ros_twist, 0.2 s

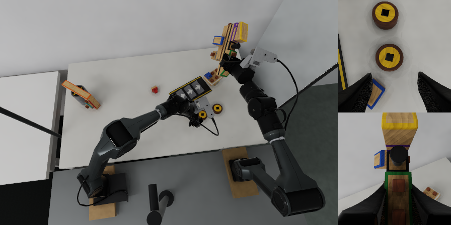R 376 -260 327, 91 14 -39, -6 -88 -46, 31. L 261 -152 55, 5 -44 -90, -97 -23 6, 70. Camera -46 -5 908, 37 -2 -93, -9 -100 -2

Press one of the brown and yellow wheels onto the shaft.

right_twist: {linear: {x: 0.000, y: 0.000, z: 0.000}, angular: {x: 0.00, y: 0.00, z: 0.00}}
right_gripper: {position: 0.000}
left_twist: {linear: {x: 0.000, y: -0.002, z: 0.001}, angular: {x: -0.01, y: 0.02, z: -0.01}}
left_gripper: {position: 0.070}
